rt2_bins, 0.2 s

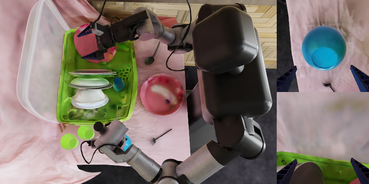R 539 -209 326, 96 17 -25, 17 -99 -2, 103. L 403 188 101, 0 0 -100, 0 -100 0, 103. Camera 320 284 1261, -1 -28 -96, -100 5 0

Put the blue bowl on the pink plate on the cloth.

0 128 128 128 128 128 128 0 128 128 128 128 128 128 0
